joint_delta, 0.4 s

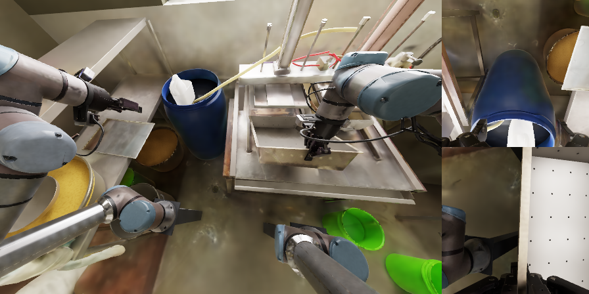R joints 88 -101 101 -68 -92 86, 310 -269 304, -38 -3 -92, 92 5 -38, 8. L joints 73 -126 112 -103 -81 -16, 378 448 426, 49 1 -87, -2 100 0, 87. Camera 71 -4 768, 46 15 -88, 16 -98 -8

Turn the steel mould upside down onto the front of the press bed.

R501512405692492511492
